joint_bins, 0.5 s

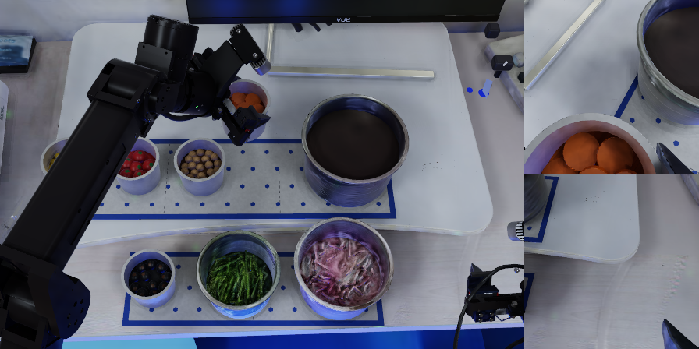R joints -16 47 41 -34 -16 -12, 274 -329 131, 76 5 -65, 6 -100 -1, 87. L joints -21 137 142 -50 26 28, 542 1 139, 38 -66 -65, -87 -50 0, 78. Camera -2 -2 857, 50 -2 -86, -2 -100 1

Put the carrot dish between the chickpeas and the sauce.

128 128 128 128 127 127 255 122 115 75 157 141 147 158
